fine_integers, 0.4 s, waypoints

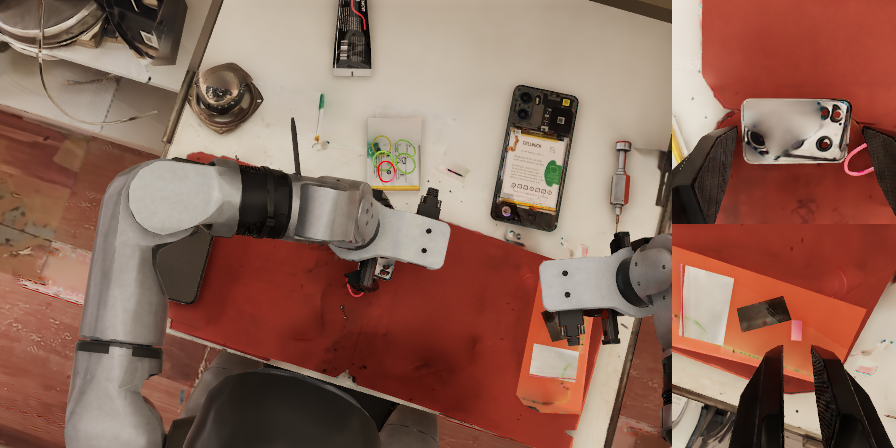R 264 -228 49, -12 23 -96, 93 35 -3, 14. L 255 -15 16, 1 -27 -96, -100 -7 1, 72. Camera 101 -11 932, 18 6 -98, 30 -95 0
26413,-22828,4851,-16526,-23802,-1805,1369,25479,-1519,1643,21542,-19956,2788,7169

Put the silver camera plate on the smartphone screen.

26615,-22480,5118,-16451,-23738,-2072,1320,25482,-1439,1341,21598,-19948,2749,7172
